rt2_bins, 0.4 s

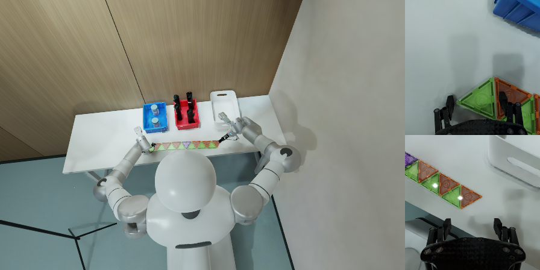R 541 -237 122, 24 21 -95, 47 -88 -8, 70. L 571 303 19, 37 10 -92, 46 -88 9, 71. Camera -185 -44 1385, 52 -3 -85, -8 -100 -2

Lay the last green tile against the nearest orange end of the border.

0 128 128 128 128 128 128 0 124 131 152 128 128 128 0
